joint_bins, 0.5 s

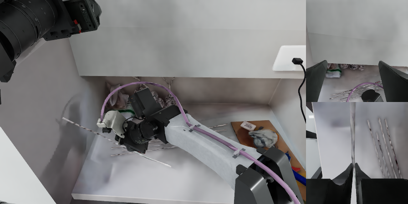R joints 37 76 62 -38 -22 -42, 241 61 173, 22 64 -74, 97 -13 19, 4. L joints -14 72 134 -59 -6 -12, 238 131 602, 99 -12 6, -13 -97 21, 87. Camera -163 -23 720, 76 1 -65, 1 -100 0

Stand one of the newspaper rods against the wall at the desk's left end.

172 105 95 201 159 190 0 128 128 128 128 128 128 255
